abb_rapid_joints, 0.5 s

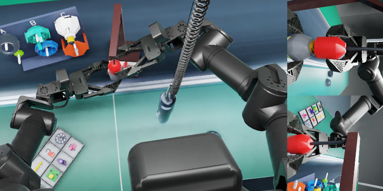R joints -55 -14 73 -44 -39 -17 65, 468 103 229, -21 92 -35, 97 23 2, 41. L joints -31 33 -56 -46 44 -37 -57, 472 95 162, 27 -95 -16, -96 -27 -3, 54. Camera 69 50 1217, 29 -3 -96, -11 -99 0
T_ROB_R: MoveAbsJ [-55.2,-14.1,72.6,-43.9,-38.5,-17.3,65.4], vmax, fine, tool0;
T_ROB_R: g_MoveTo 41.0;
T_ROB_L: MoveAbsJ [-30.6,33.2,-56.3,-46.4,44.2,-36.8,-57.3], vmax, fine, tool0;
T_ROB_L: g_MoveTo 54.1;

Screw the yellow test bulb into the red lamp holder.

T_ROB_R: MoveAbsJ [-51.4,-24.3,73.0,-64.4,-39.7,-7.2,49.8], vmax, fine, tool0;
T_ROB_R: g_MoveTo 26.8;
T_ROB_L: MoveAbsJ [-17.8,44.3,-56.7,-74.3,39.6,-30.0,-20.7], vmax, fine, tool0;
T_ROB_L: g_MoveTo 40.8;
